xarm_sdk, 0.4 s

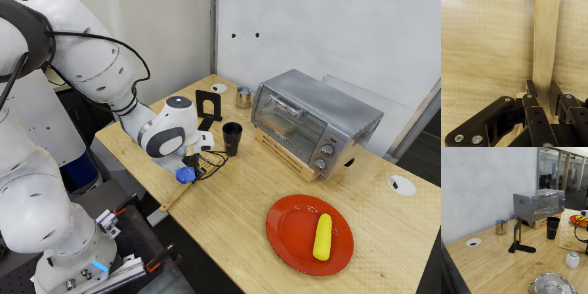R 383 8 14, 1 0 -100, -21 98 0, 20. Camera 107 -468 732, 46 53 -71, 75 -66 0
arm.set_servo_cartesian([382.5, 7.6, 14.2, -179.8, 0.3, -167.7])
arm.set_gripper_position(195)

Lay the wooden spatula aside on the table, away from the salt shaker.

arm.set_servo_cartesian([372.9, -47.0, 59.4, -180.2, 0.2, -177.2])
arm.set_gripper_position(2)
